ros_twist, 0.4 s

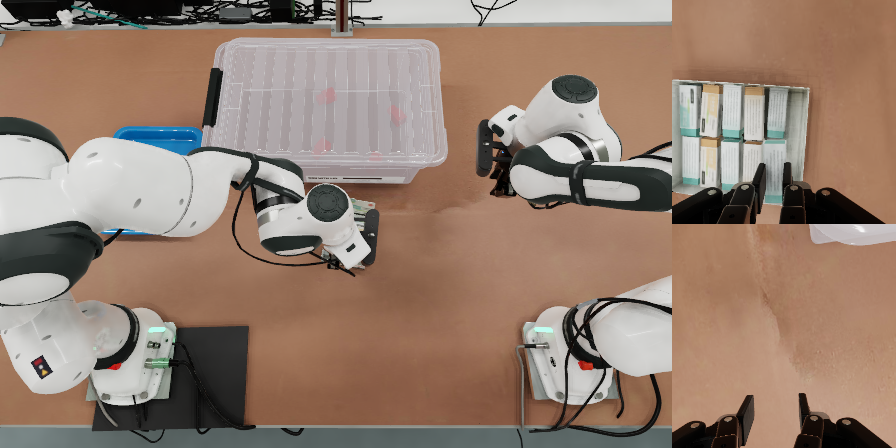R 347 -359 152, 0 0 -100, 99 -13 0, 42. L 208 26 68, 6 -5 -100, -99 12 -6, 18. Camera -82 21 1040, 35 1 -94, 0 -100 -1

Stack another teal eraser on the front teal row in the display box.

right_twist: {linear: {x: 0.000, y: 0.000, z: 0.000}, angular: {x: 0.00, y: 0.00, z: 0.00}}
right_gripper: {position: 0.042}
left_twist: {linear: {x: -0.002, y: 0.000, z: -0.001}, angular: {x: 0.00, y: 0.00, z: 0.00}}
left_gripper: {position: 0.000}
